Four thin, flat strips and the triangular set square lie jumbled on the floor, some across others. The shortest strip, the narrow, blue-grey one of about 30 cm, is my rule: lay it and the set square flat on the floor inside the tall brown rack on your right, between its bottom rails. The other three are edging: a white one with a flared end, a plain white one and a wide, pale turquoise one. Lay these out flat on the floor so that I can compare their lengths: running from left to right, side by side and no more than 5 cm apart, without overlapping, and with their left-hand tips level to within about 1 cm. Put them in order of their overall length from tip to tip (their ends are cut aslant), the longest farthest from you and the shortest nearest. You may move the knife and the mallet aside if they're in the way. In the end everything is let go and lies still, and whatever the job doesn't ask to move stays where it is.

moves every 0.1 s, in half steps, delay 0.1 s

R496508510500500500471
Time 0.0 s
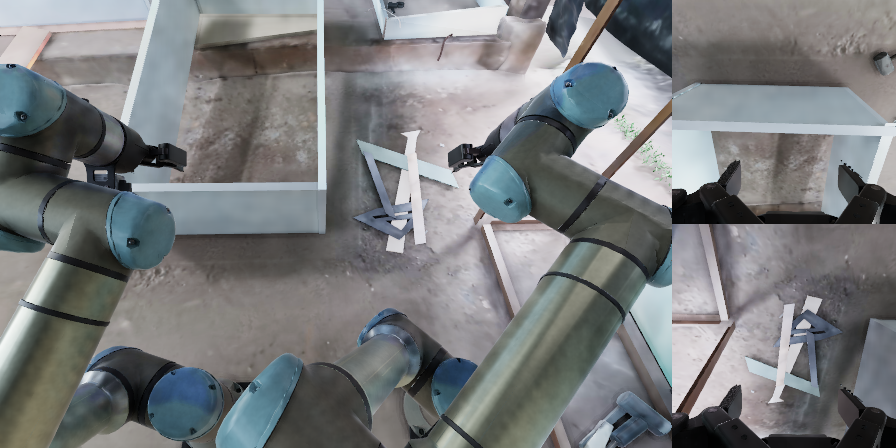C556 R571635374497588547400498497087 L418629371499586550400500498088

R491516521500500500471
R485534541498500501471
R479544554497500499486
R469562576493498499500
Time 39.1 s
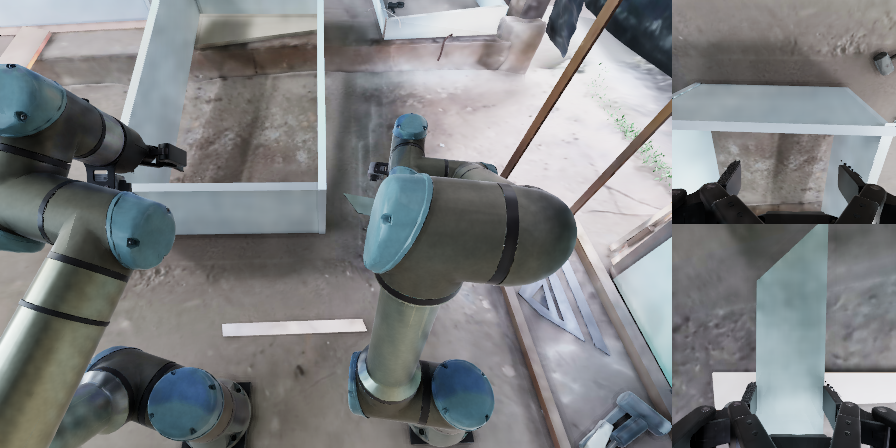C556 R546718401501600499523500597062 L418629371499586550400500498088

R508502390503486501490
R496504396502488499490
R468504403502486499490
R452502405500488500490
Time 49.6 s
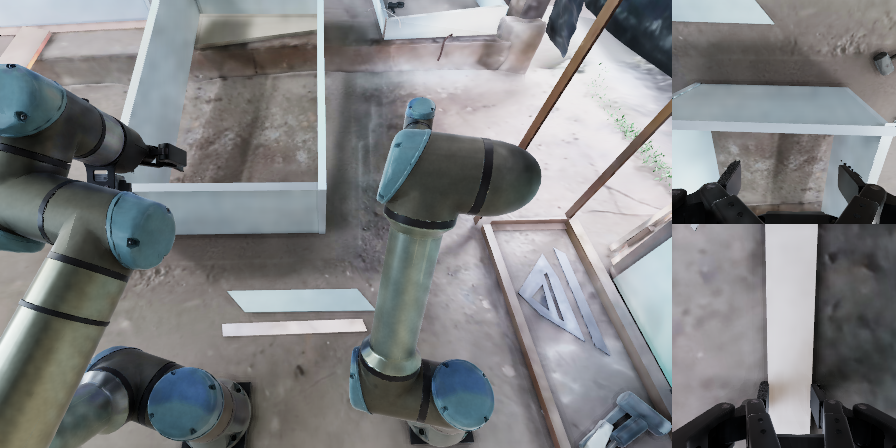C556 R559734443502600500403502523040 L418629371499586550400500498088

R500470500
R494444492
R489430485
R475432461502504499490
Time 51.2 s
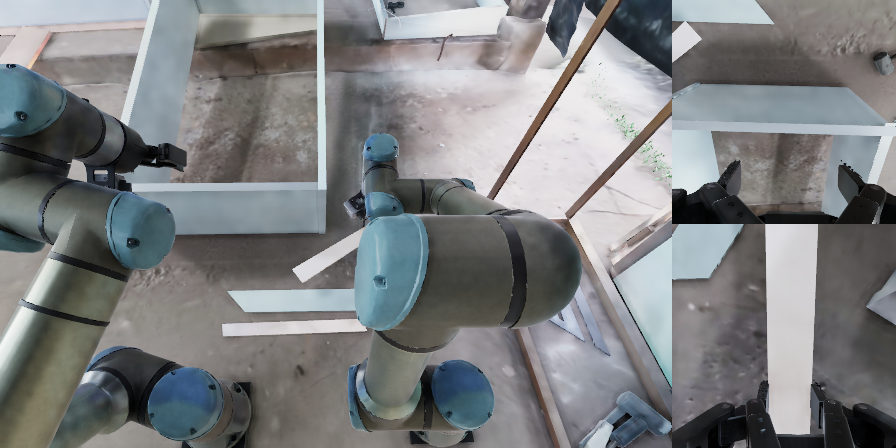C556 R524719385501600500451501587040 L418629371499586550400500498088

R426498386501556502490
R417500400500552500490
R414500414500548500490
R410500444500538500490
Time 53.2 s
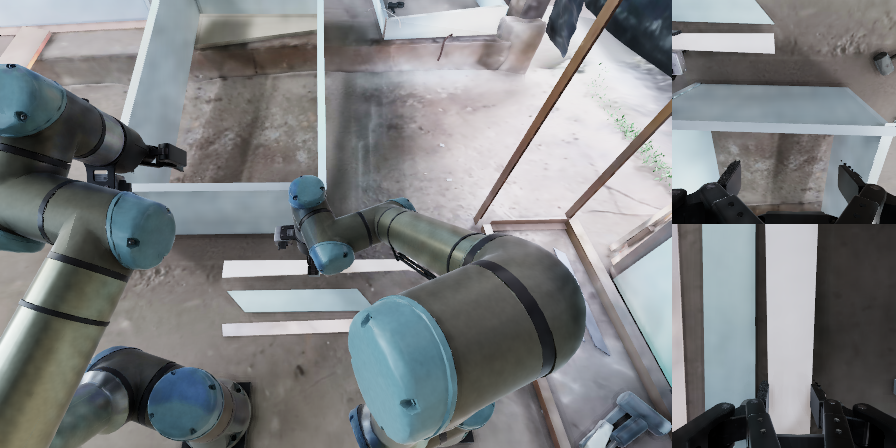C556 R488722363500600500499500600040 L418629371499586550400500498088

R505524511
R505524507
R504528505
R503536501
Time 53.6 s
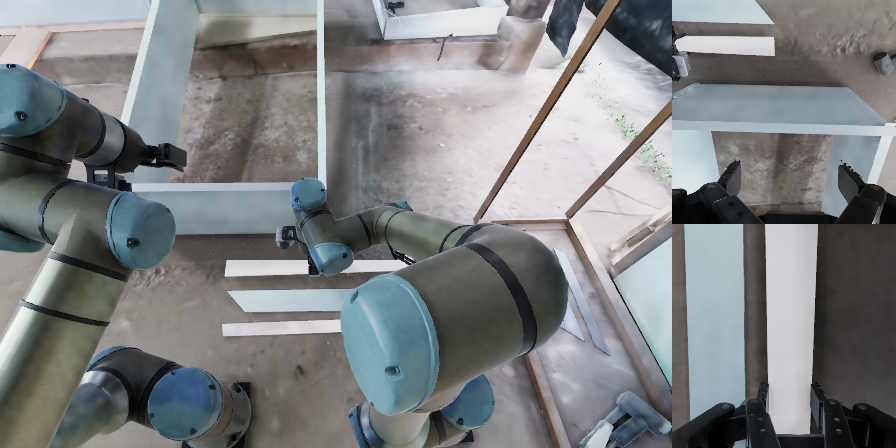C556 R488725365500600500499500600040 L418629371499586550400500498088

R502542499
R503536497
R503526497
R501512497
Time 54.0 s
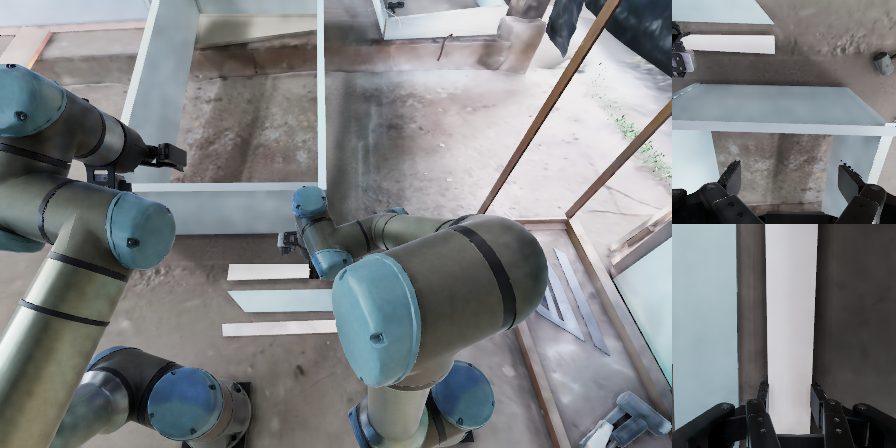C556 R489731365500600500499500600040 L418629371499586550400500498088

R502506499
hold
hold
R501500497500500500540
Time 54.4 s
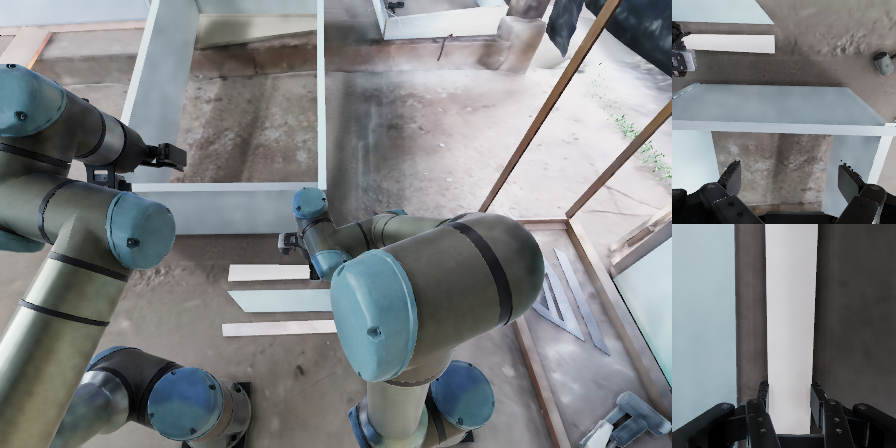C556 R489732365500600500499500600040 L418629371499586550400500498088

R501500497500500500540
R501484497500500500540
R500470500500500500540
R505444491500500500529
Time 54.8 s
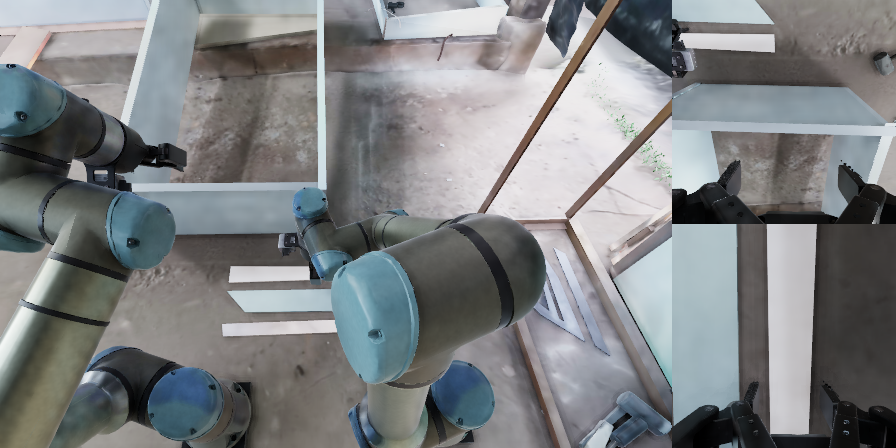C556 R489730365500600500499500600071 L418629371499586550400500498088

R510432483500500500517
R521426463501500502505
R529430449
R541440431
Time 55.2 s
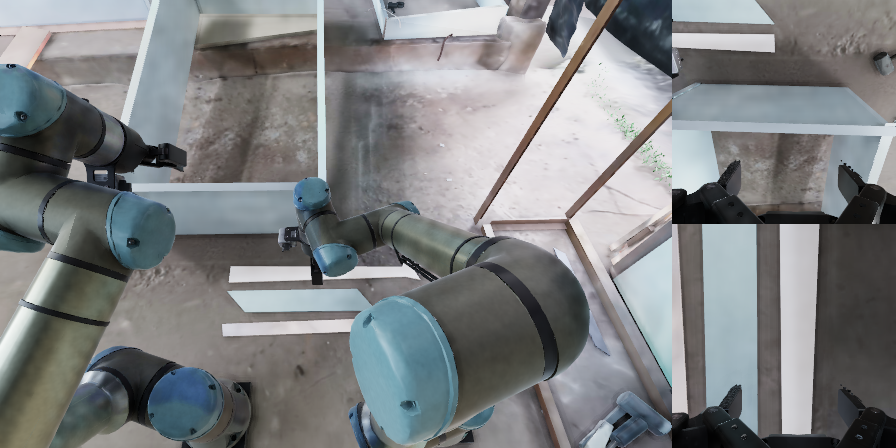C556 R492718359500600500499500600087 L418629371499586550400500498088

R544444423
R546446429
R544440440
R543434458
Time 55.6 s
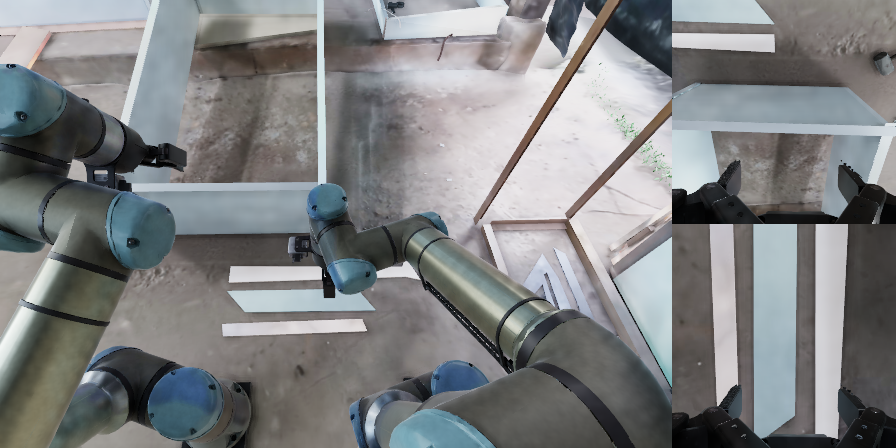C556 R500707347500600500499500600087 L418629371499586550400500498088

R543426467
R540418486
R539408499
R534412510
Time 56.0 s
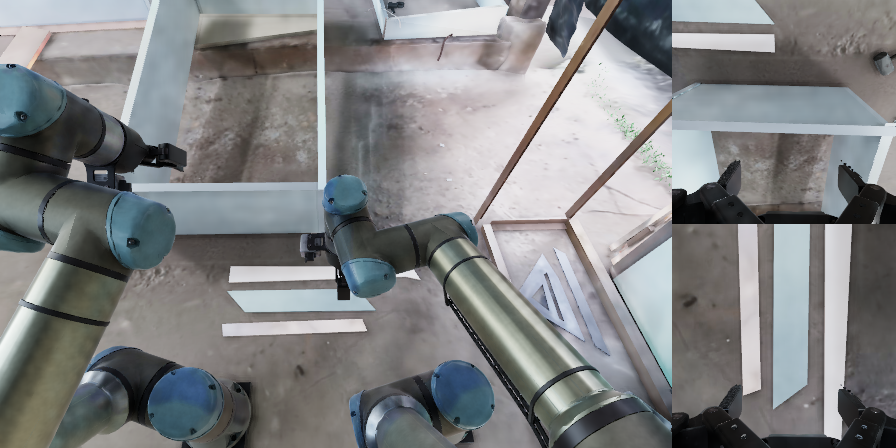C556 R508693343500600500499500600087 L418629371499586550400500498088

R531416511
R524434512
R520444511
R512468508
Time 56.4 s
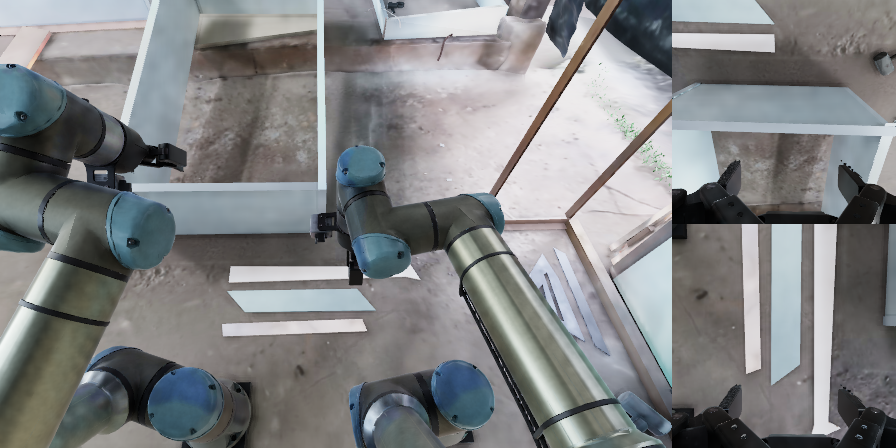C556 R512680344500600500499500600087 L418629371499586550400500498088

R508480508
R503492503
R501494502
hold
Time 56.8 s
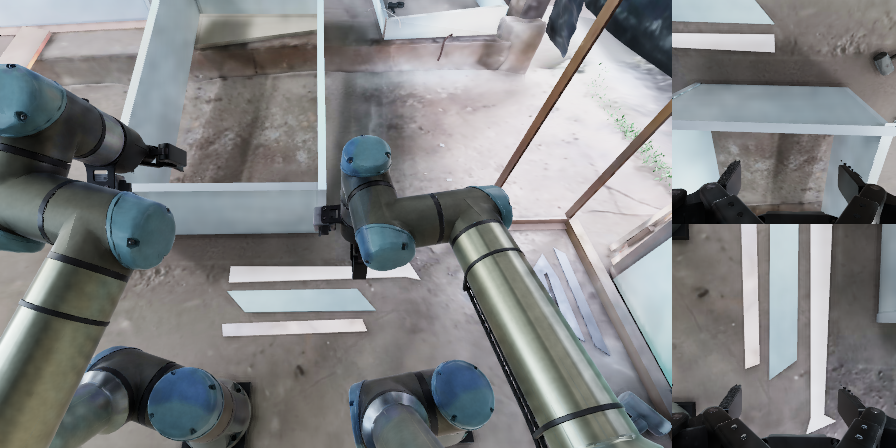C556 R513678345500600500499500600087 L418629371499586550400500498088

hold
hold
hold
hold
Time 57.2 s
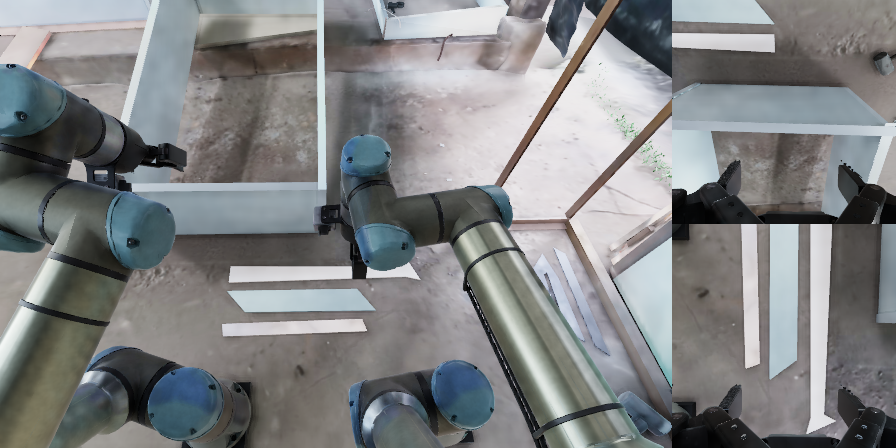C556 R513677345500600500499500600087 L418629371499586550400500498088

hold
hold
hold
hold
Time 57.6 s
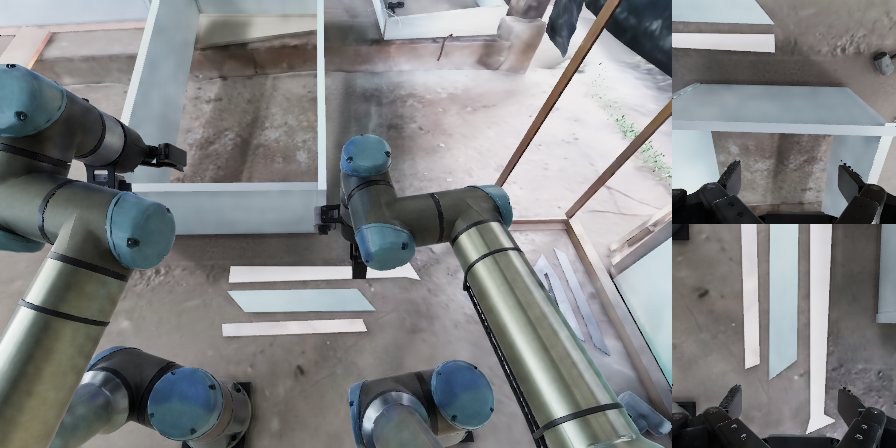C556 R513677345500600500499500600087 L418629371499586550400500498088

hold
hold
hold
hold
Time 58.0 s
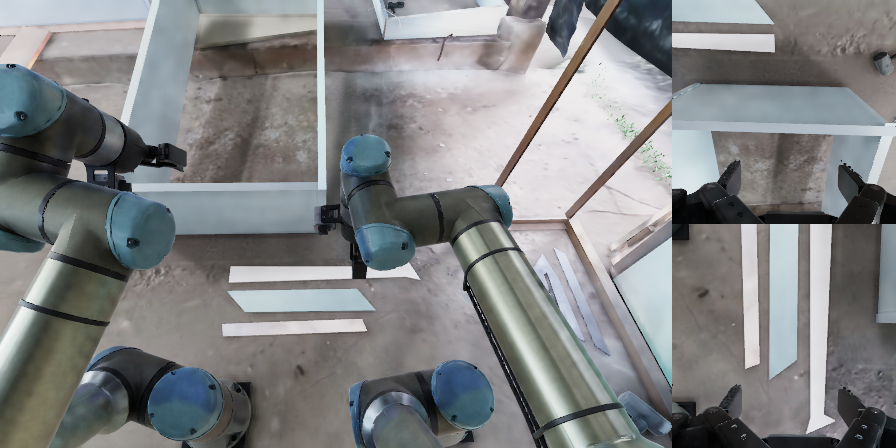C556 R513677345500600500499500600087 L418629371499586550400500498088

done
